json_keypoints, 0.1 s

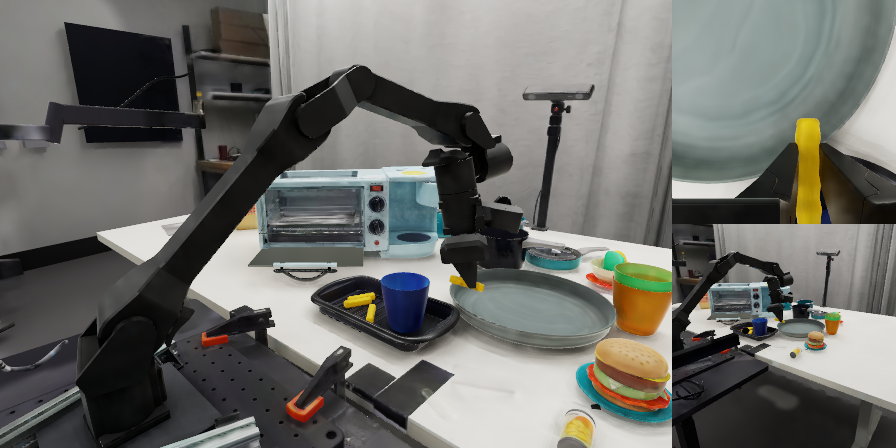R 473 -133 85, 8 -18 -98, -89 -45 1, 8. Camera -71 -389 332, 67 69 -26, 71 -70 -3
{"arm": {"points": [462.8, -111.6, 202.5, 485.0, -126.9, 84.7, 460.1, -139.5, 85.0]}}

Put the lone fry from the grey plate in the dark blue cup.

{"arm": {"points": [416.0, -72.1, 242.9, 426.0, -69.5, 122.9, 407.6, -80.0, 123.0]}}
